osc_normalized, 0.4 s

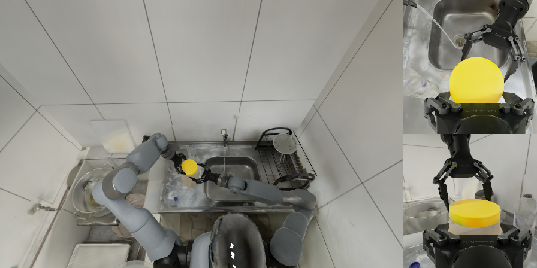R 466 156 177, 44 88 -18, 90 -45 0, 100. L 477 194 195, 0 -43 -90, -100 1 0, 101. Camera -55 77 1184, 63 2 -77, 0 -100 -2

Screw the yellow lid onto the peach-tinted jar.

[0.001, 0.006, 0.001, 0.000, 0.000, 0.021, -0.76, 0.018, -0.007, 0.001, 0.004, -0.001, -0.299, -0.76]
